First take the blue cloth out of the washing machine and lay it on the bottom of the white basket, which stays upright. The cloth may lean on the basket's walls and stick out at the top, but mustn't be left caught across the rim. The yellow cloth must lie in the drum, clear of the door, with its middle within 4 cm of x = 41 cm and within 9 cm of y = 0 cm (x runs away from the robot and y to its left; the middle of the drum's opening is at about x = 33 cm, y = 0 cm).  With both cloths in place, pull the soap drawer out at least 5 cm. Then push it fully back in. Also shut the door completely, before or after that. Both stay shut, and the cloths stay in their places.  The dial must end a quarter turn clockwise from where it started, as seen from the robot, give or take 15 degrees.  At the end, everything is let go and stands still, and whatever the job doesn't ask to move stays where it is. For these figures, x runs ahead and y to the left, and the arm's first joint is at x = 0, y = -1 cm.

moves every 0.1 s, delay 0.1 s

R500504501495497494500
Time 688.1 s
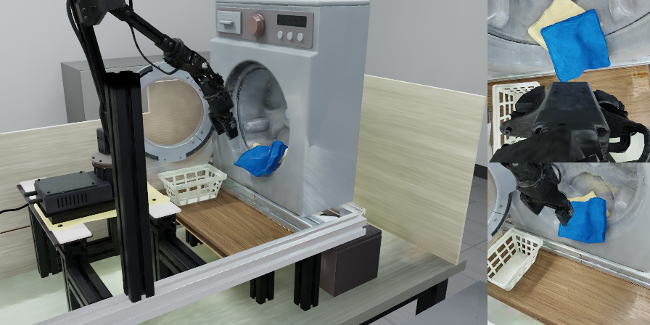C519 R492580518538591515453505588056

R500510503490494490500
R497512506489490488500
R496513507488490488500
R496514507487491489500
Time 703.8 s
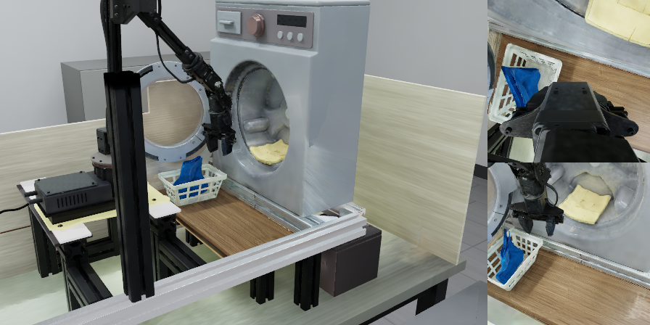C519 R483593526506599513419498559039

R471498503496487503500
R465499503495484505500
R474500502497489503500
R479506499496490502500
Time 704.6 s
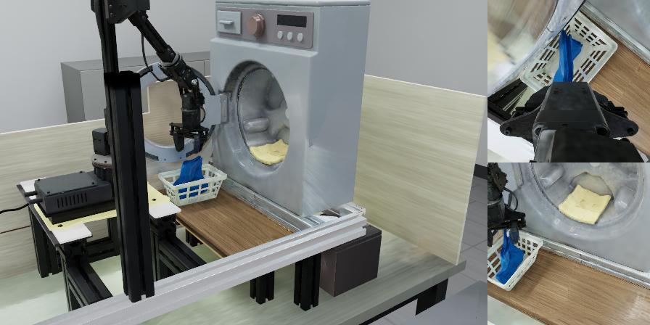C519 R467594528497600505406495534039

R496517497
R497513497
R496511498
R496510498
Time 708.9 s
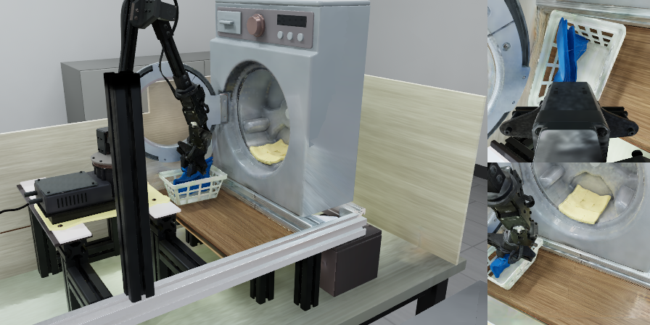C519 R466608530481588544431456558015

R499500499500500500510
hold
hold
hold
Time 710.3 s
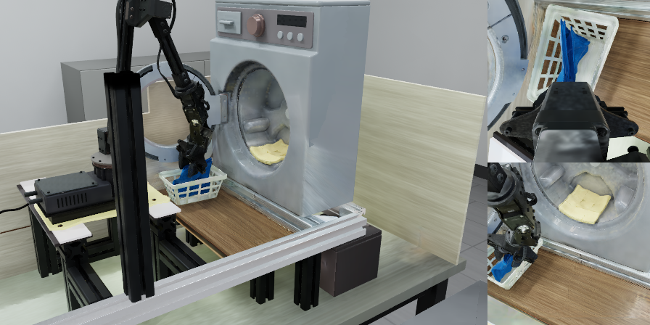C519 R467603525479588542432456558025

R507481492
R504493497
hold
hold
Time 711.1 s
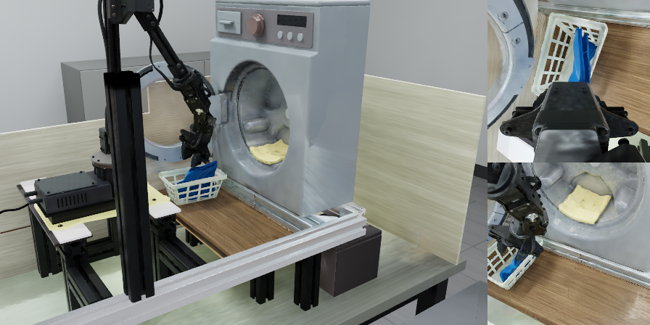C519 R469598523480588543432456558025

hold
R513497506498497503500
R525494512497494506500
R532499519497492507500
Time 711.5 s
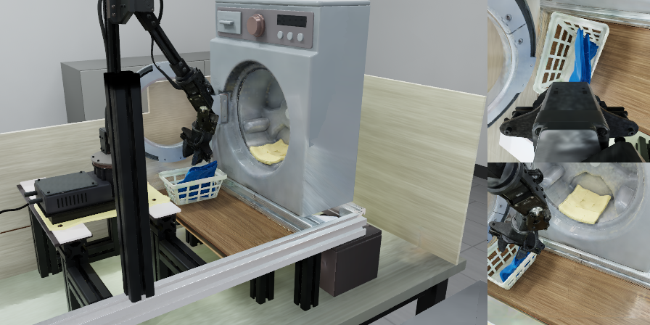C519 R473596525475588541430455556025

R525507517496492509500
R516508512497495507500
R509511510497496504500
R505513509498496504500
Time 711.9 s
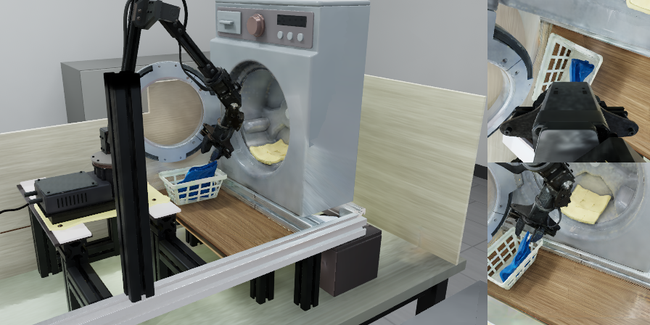C519 R480598530464587534430450552025

R503512509498496503500
R501509507499497502500
R498508506
R496508505
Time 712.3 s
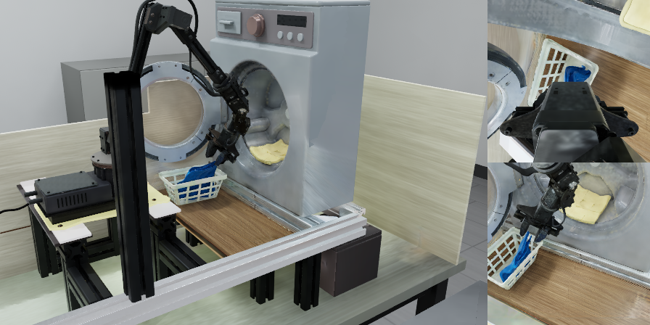C519 R481601532460586532431449551025

R496508505
R496508504
R496509505
R496508504
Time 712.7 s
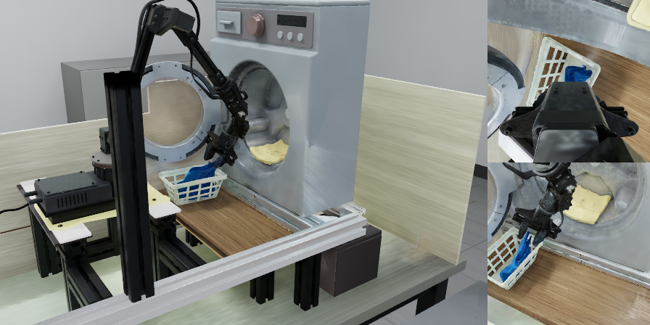C519 R480603533459586531431449551025

R497505503
R498503503
R498503502
R498503502
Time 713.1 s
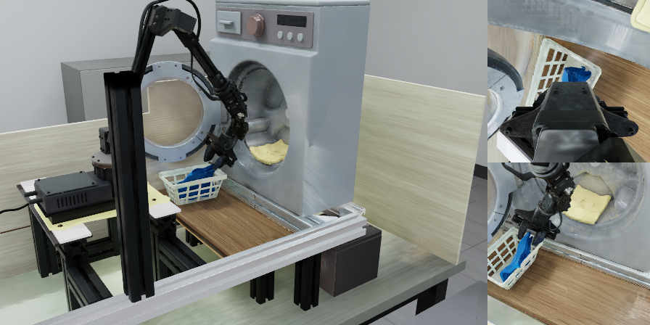C519 R480604533459586531430449551025

R498503503
R498502502
hold
hold
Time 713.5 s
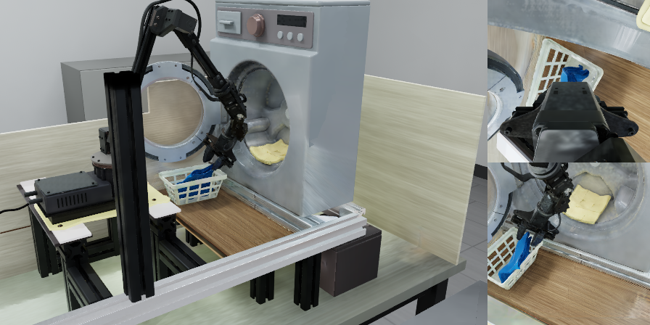C519 R479604534459586531430449550025

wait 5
R499503501
R498505502
R497507503
R497505502
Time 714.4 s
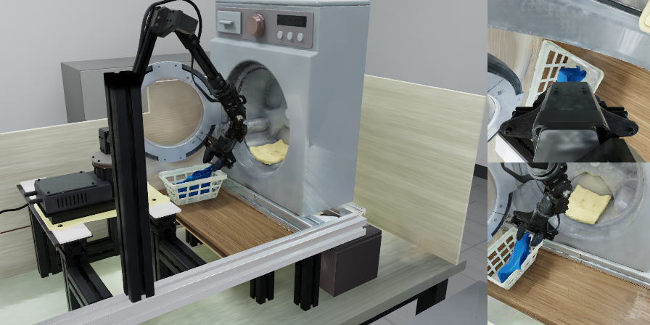C519 R479606535460586532430449550025

R496505501
R497505503
R496506503
R497504502
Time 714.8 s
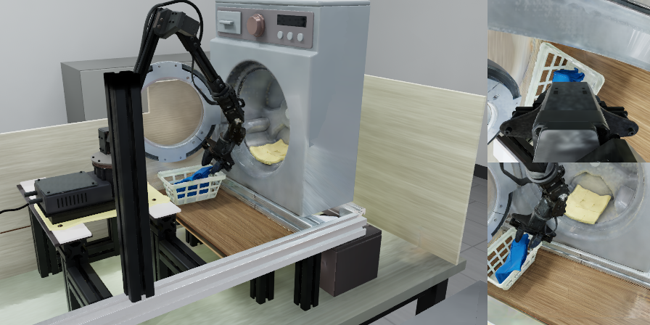C519 R478608536460586532430449550025

R499502500
R500501500
hold
hold
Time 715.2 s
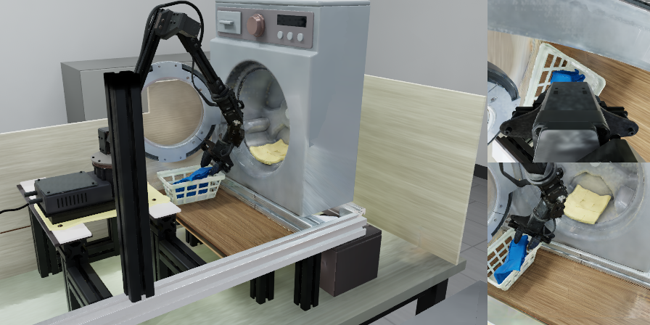C519 R478608536459586531430449550025

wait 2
R503494498
R505488495
R508483494
R509480492
R509475492
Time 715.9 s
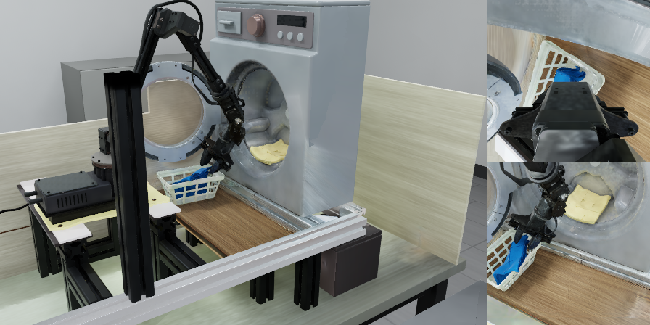C519 R478605534457585530431448550025

R508473492
R507482495
R505492498
R503496499
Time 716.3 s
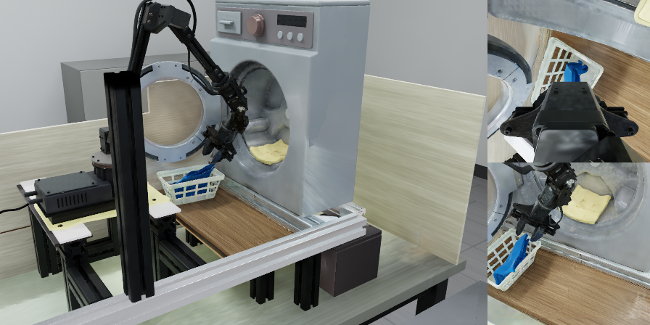C519 R479599532458585531431448550025

R503496499
R502497500
R501499500
hold
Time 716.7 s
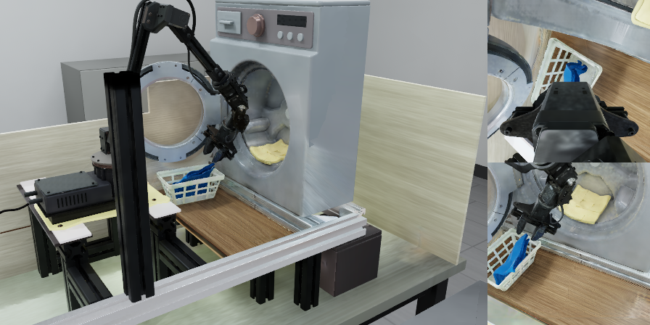C519 R480598532458586531431448550025

hold
R496478495498502498500
R491458490496504495500
R489447494496505491491
R488448498494505490491
R486448501495504489488
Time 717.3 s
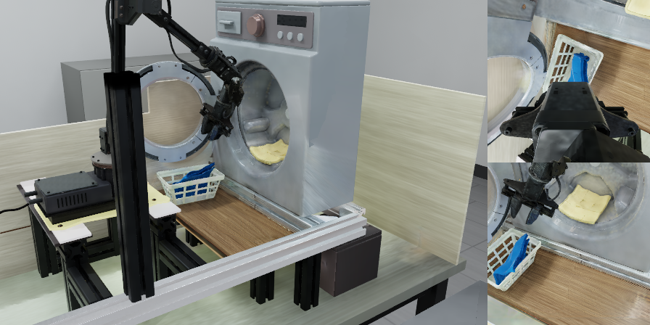C519 R477580528469591526432460561017

R486447503497505489492
R484447506498505488487
R482448507498505487491
R477450512498505487500
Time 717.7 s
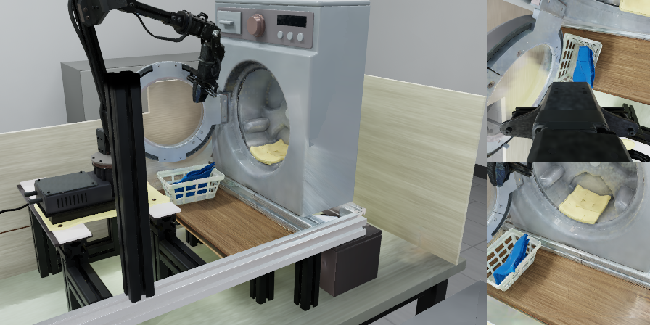C519 R472558529487597521434475571000

R474452517498504487500
R469458522499504488500
R465461526500504488500
R465476527499503489500
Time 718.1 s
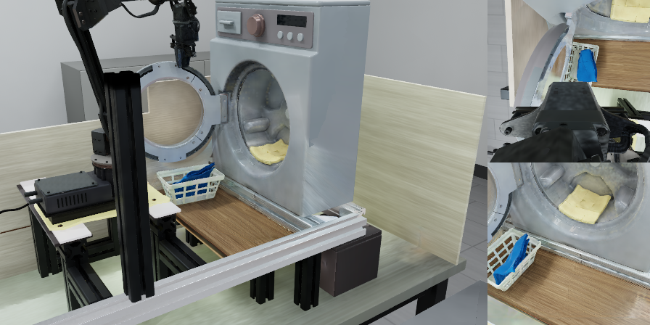C519 R462540536508598518441490580000

R468488529499502490500
R470495527497502491500
R477507527498499496500
R484516525499497499500
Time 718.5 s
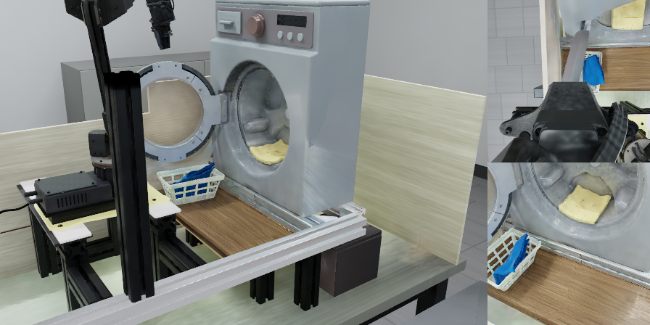C519 R452535545520597516444497583000

R491519520
R492514515
R495513508
R497514504
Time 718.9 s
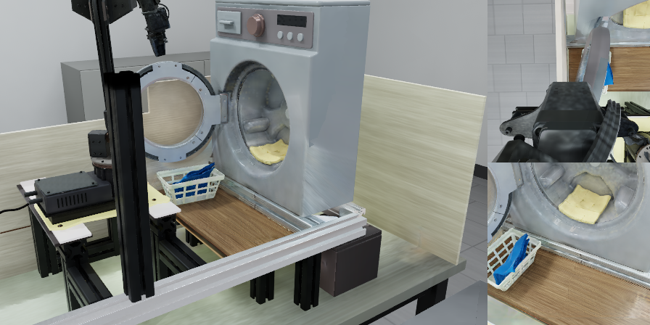C519 R450540550520597516444498583000

R498514502
R498513501
R498512501
R498512500
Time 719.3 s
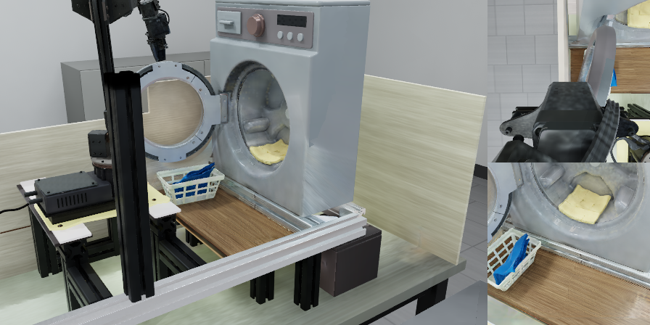C519 R450544550520597516444498583000

R498511500
R498510501
R498507501
R498505501
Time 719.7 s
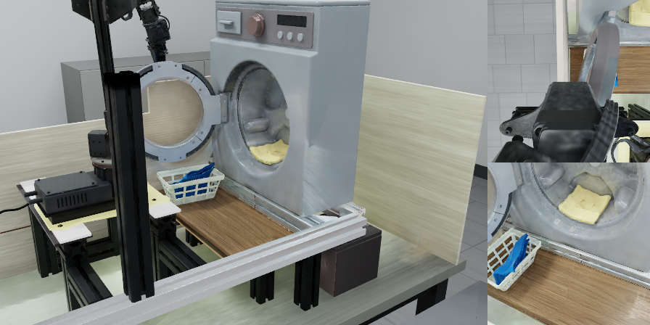C519 R450547550520597516444498583000

R498504501
R498504501
R498504501
R498504501
R499502501
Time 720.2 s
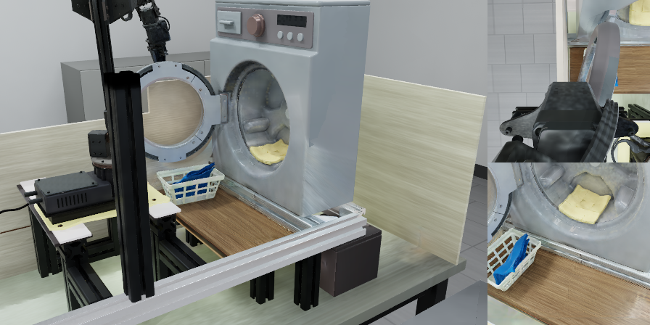C519 R450547550520597516444498583000

hold
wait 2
R505500486501500498500
R510500472503500496500
R512498467503501495500
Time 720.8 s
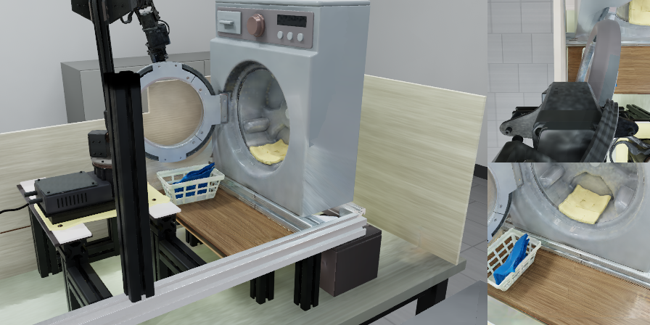C519 R450549547522596517443499582000

R515496467504501494500
R519498466505501493500
R518498469504501494500
R521498471504501494500
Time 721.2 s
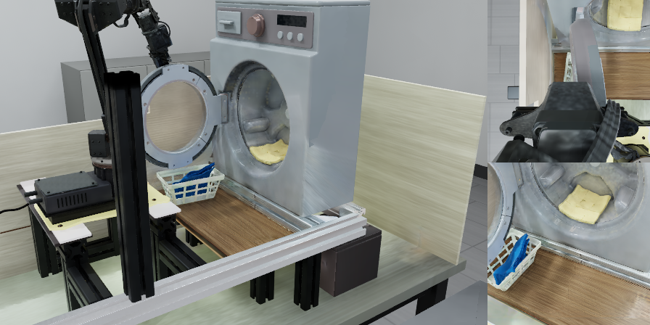C519 R456549534530593522444499583000

R526498471505501493500
R519498480503502495500
R521498483503502495500
R525499482504500494500
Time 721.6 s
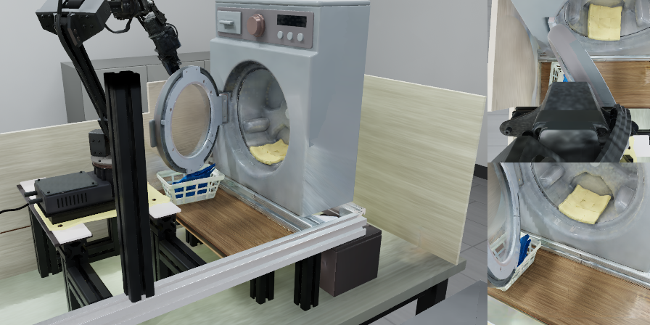C519 R464548527537589527442500581000

R533498479505503494500
R537498481505504494500
R531498485504503495500
R532498489505503494500
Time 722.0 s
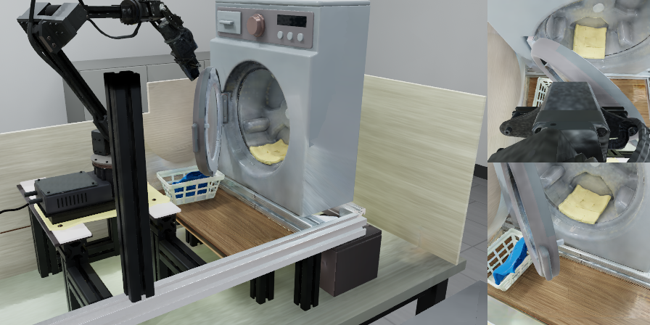C519 R477548520546583532442501582000

R535499493506503494500
R536499493505503494500
R521500494502503497500
R517501498501503499500
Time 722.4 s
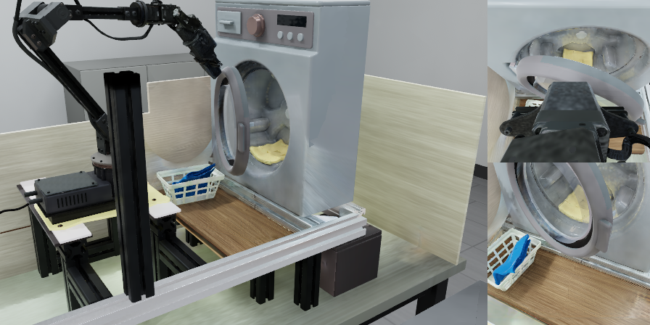C519 R488547518554576537443500582000

R519499502502501497500
R520500502503501498500
R517499502502501498500
R513499501
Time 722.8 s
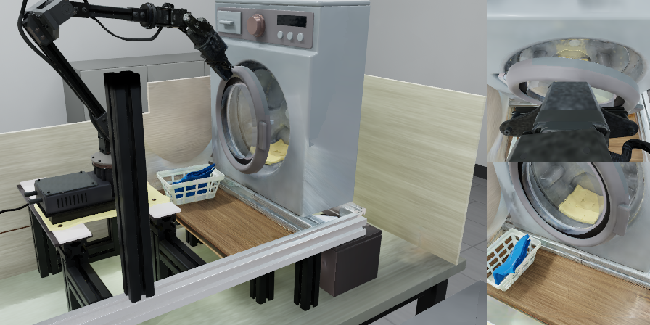C519 R494547519556573539443500582000

R510498502501501499500
R509497502502501499500
R510497503
R509497503502500498500
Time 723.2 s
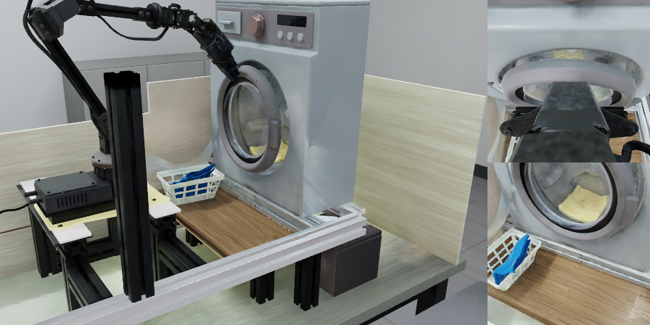C519 R497547520557572539444500583000

R509497504
R507497502
R506498502
R506498502
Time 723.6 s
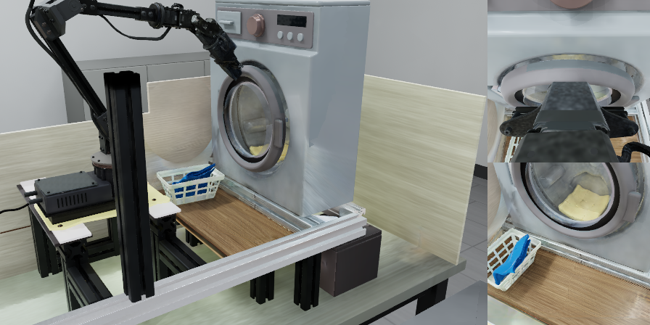C519 R498547520557572539443500582000

R506497502
R506497502
R506498502
R506498502
R506498502
R506498502
R500488497505500494540
R494479492508500491540
R496473493511500486540
R499473495512499485525
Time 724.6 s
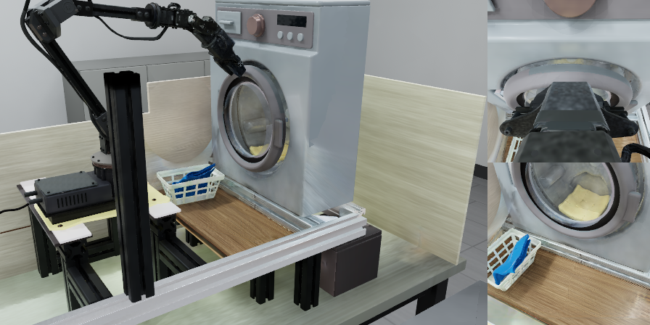C519 R497541520565561546443499582044

R502479498511499486512
R504479499511500486500
R504479501511500486500
R505479502511501486500
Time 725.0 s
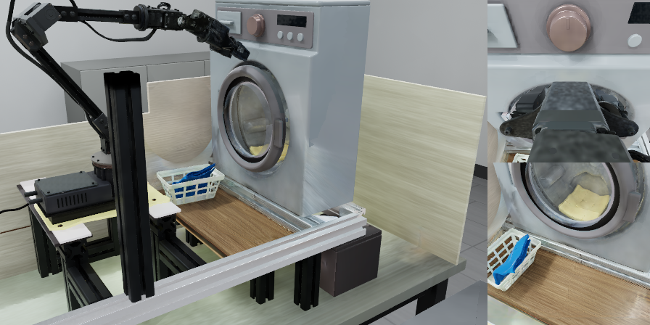C519 R499532521574539555441499581055

R505480503510501486500
R503480503510501486500
R502480504510501486500
R502481505510502486500
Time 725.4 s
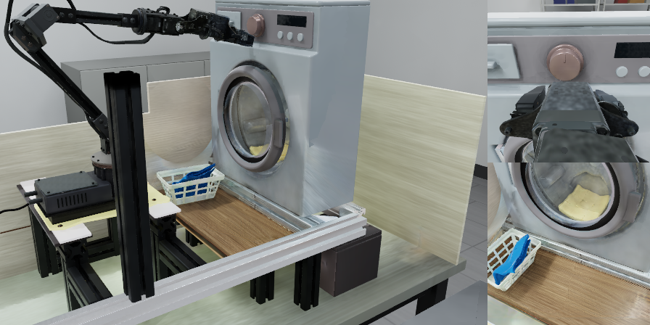C519 R501524521581513557443499582055

R505487507506502490500
R508496508502501496500
R509497507502501498500
R507498506
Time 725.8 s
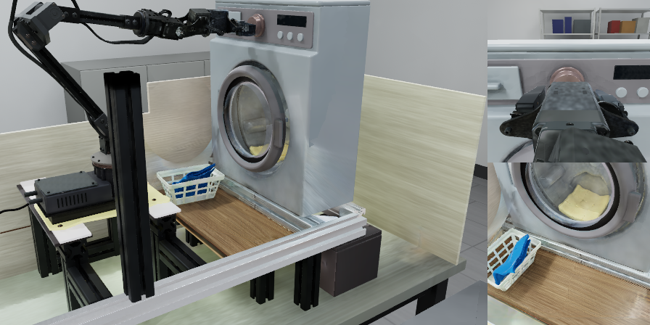C519 R503520523583501555445500583055

R506497505
R507498505
R507498505
R507499504
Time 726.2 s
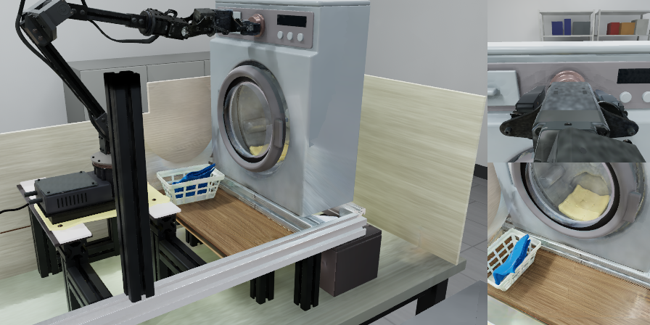C519 R505520525583500555445499583055

R506498503
R504498502
R503498500
R502498500
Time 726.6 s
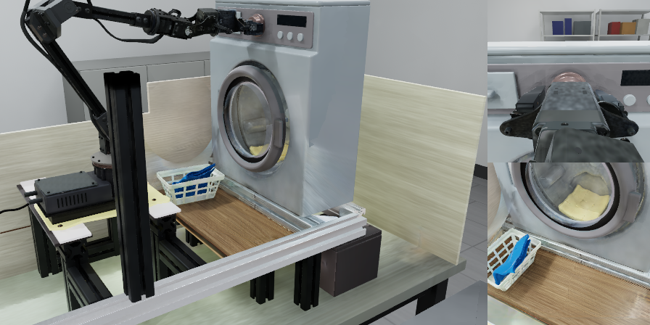C519 R506520526583500556444499583055

R502499500
R502499500
R501498500
hold
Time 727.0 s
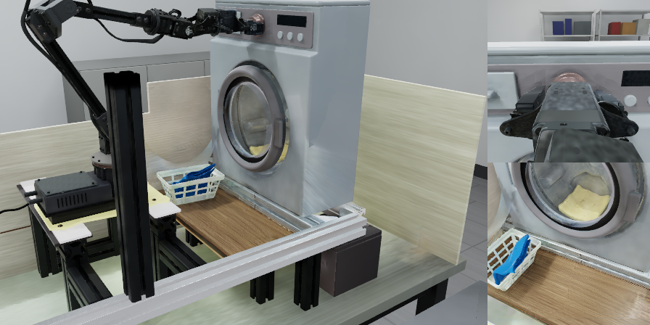C519 R506519526583500556444500583055

hold
hold
R501500500500500500475
R501501500500500500475
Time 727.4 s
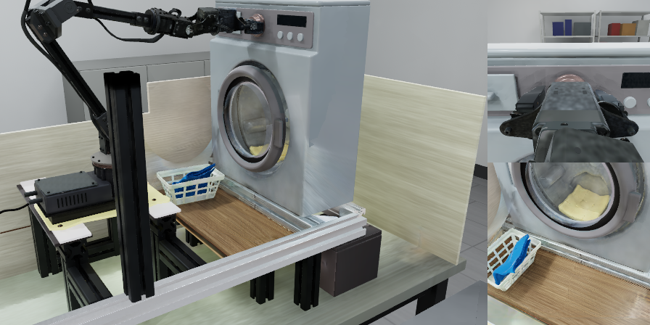C519 R507519526583500555445500583049

R500500500500500500483
R500500500500500500483
R500500500500500500483
R500500500519500513490
R500500500538499526490
R499500501542499529490
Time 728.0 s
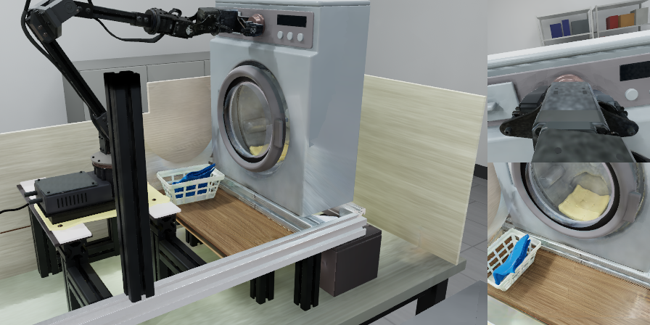C519 R507519526583500556448464577049

R500500500540500527490
R500500500542500528490
R500500501542500529490
R500500501543500529490
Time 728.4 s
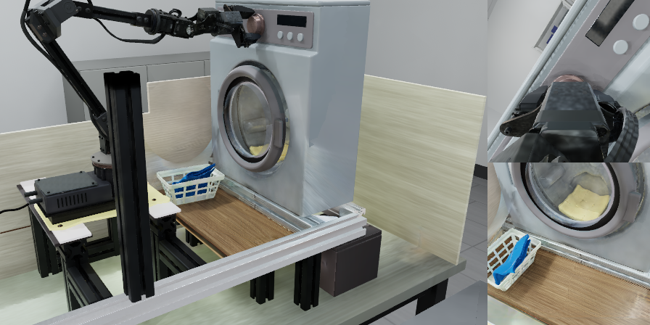C519 R507520526583500556476410535049

R499499501543500529490
R499499501524500515490
R500500500506500503490
hold
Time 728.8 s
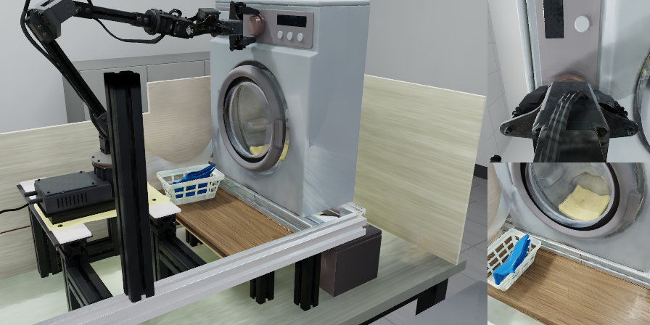C519 R507520526583501556502400499049

hold
hold
R500499501500500499514
R500499500500500499508
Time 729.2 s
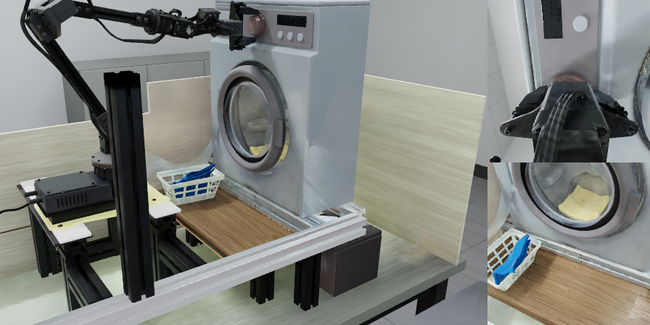C519 R507520526583500556502400498049

R500499501500500499506
hold
hold
hold
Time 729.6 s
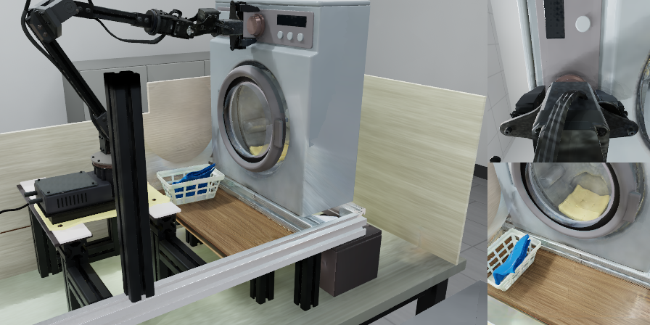C519 R507519526583499555500400498055

R489500493
R479500486
R474500497
R480498505
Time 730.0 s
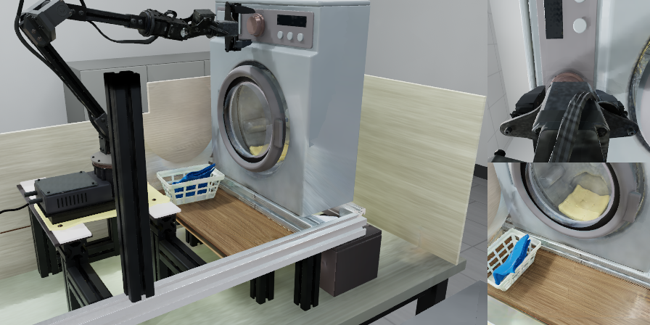C519 R502520524584501554501400499055

R477500516
R479500514
R477500523501497500488
R479500527501499500488
